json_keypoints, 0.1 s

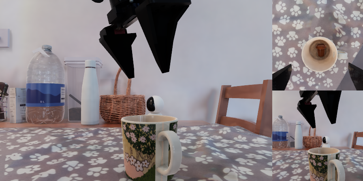R 319 237 154, 22 11 -97, 48 -88 1, 86. Camera 304 -26 117, 1 100 2, 100 -1 0
{"arm": {"points": [292.1, 223.4, 270.3, 293.3, 283.3, 153.6, 343.8, 190.3, 154.4]}}

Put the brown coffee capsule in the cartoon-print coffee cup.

{"arm": {"points": [290.9, 222.3, 271.9, 291.2, 282.9, 155.3, 342.3, 188.9, 155.7]}}
